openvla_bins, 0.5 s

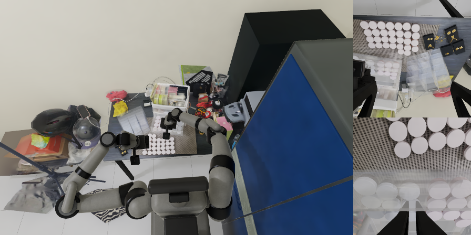R -48 71 1295, 4 40 92, -99 -11 9, 8. L -209 145 1026, -1 25 97, -100 8 -3, 89. Camera 1255, -2 -54 -84

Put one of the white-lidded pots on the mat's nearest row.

144 132 129 123 128 128 25 128 128 128 128 128 128 253
